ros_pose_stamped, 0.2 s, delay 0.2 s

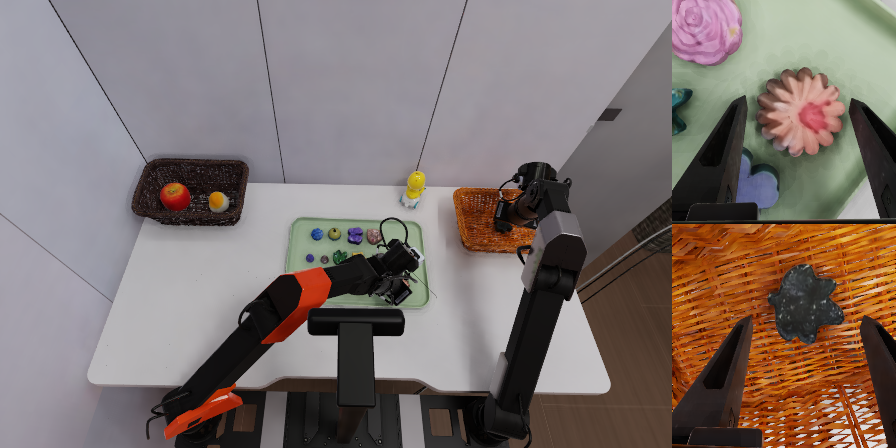R 483 -448 61, 37 -11 -92, -31 -95 0, 61. L 303 -141 24, 33 -45 -83, -81 -58 0, 60. Camera -111 29 900, 56 0 -83, 2 -100 2
right_pose: {position: {x: 0.4828, y: -0.4478, z: 0.0607}, orientation: {x: 0.969, y: -0.153, z: 0.194, w: 0.028}}
right_gripper: {position: 0.0607}
left_pose: {position: {x: 0.3026, y: -0.1406, z: 0.0239}, orientation: {x: 0.851, y: -0.436, z: 0.259, w: 0.133}}
left_gripper: {position: 0.0601}

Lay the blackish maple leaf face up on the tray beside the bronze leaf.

right_pose: {position: {x: 0.4870, y: -0.4496, z: 0.0421}, orientation: {x: 0.969, y: -0.153, z: 0.191, w: 0.028}}
right_gripper: {position: 0.0595}
left_gripper: {position: 0.0603}
